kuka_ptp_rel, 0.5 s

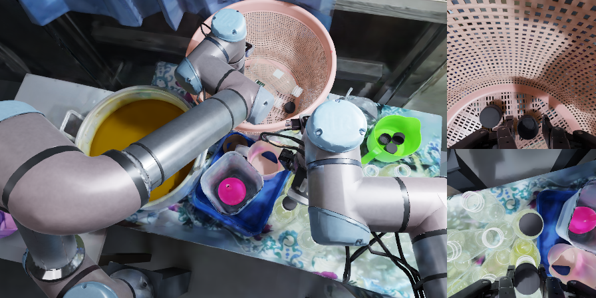R joints 99 -100 117 -106 -90 28, 371 -109 210, 0 0 -100, 31 95 0, 32. L joints 62 -59 90 -119 -87 22, 634 124 62, -1 5 -100, 77 64 3, 40. Camera 190 -30 928, 29 16 -95, 19 -98 -10

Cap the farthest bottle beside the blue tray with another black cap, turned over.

R: PTP_REL {A1 0.00, A2 0.16, A3 0.23, A4 -0.41, A5 0.00, A6 0.00}
R: GRIP(0.3)
L: PTP_REL {A1 -0.17, A2 1.75, A3 -0.19, A4 -1.57, A5 -0.01, A6 -0.17}
